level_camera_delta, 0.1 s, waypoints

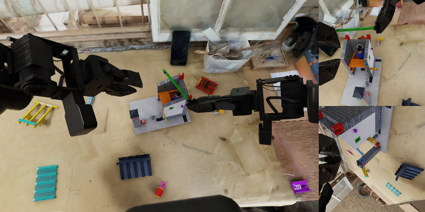R 97 497 222, -88 47 11, -42 -63 -65, 9. L -64 437 251, 58 77 26, -75 63 -19, 23. Camera 718, 0 91 40, 100 0 0

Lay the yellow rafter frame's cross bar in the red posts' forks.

R533473530506509498491 L440518495510509509501
